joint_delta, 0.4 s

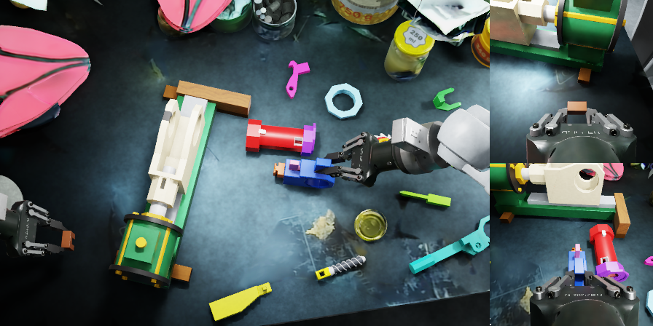R joints -42 26 -21 96 32 -15 -42, 429 -186 77, 25 67 -70, 93 -36 -1, 14. L joints -3 -23 69 -83 -24 -8 64, 404 280 73, -13 -49 -86, -97 25 0, 30. Camera 91 33 1278, 30 -7 -95, -23 -97 0

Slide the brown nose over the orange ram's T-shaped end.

R500500500500500500500486 L415510461407473611577470
